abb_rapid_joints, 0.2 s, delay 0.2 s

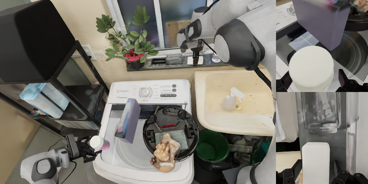R joints 11 34 -15 -101 11 140 -77, 696 -362 306, 13 -2 -99, 91 -39 12, 69. L joints -57 -61 122 -162 26 158 108, 335 344 233, 33 -75 -58, -94 -34 -9, 88. Camera -18 -19 998, 65 8 -76, -16 -96 -23
T_ROB_R: MoveAbsJ [10.9,33.7,-14.6,-100.6,10.8,140.0,-76.6], vmax, fine, tool0;
T_ROB_R: g_MoveTo 69.3;
T_ROB_L: MoveAbsJ [-57.3,-61.2,122.4,-162.0,26.2,157.7,108.5], vmax, fine, tool0;
T_ROB_L: g_MoveTo 88.4;

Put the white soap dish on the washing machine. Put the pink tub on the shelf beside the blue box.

T_ROB_R: MoveAbsJ [11.0,33.3,-14.6,-100.9,10.7,140.1,-76.6], vmax, fine, tool0;
T_ROB_R: g_MoveTo 14.7;
T_ROB_L: MoveAbsJ [-58.2,-63.0,123.6,-161.5,27.6,159.0,107.6], vmax, fine, tool0;
T_ROB_L: g_MoveTo 34.7;
